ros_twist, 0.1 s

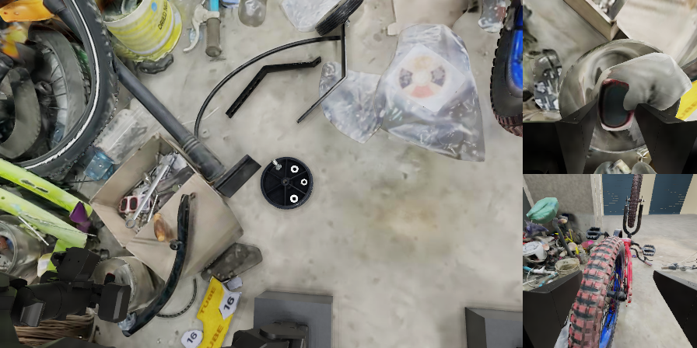R 360 -187 548, 98 2 -21, 1 -100 -2, 86. L 61 556 112, -1 -6 -100, -8 -100 6, 39. Camera 179 96 743, 18 24 -95, 4 -97 -23

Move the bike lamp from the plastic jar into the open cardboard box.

right_twist: {linear: {x: 0.000, y: 0.000, z: 0.000}, angular: {x: 0.00, y: 0.00, z: 0.00}}
right_gripper: {position: 0.086}
left_twist: {linear: {x: 0.003, y: 0.004, z: 0.050}, angular: {x: 0.00, y: 0.00, z: 0.00}}
left_gripper: {position: 0.034}
